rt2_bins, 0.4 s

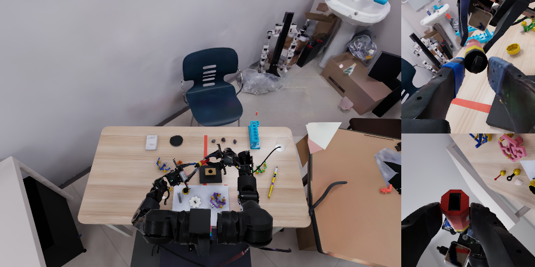R 374 3 167, 13 91 -38, -62 -23 -75, 22. L 335 56 180, 51 -86 4, -74 -46 -50, 21. Camera -139 9 1249, 53 2 -85, 1 -100 -2

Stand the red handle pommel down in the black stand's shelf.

0 128 128 128 128 128 128 255 131 124 125 131 129 128 255
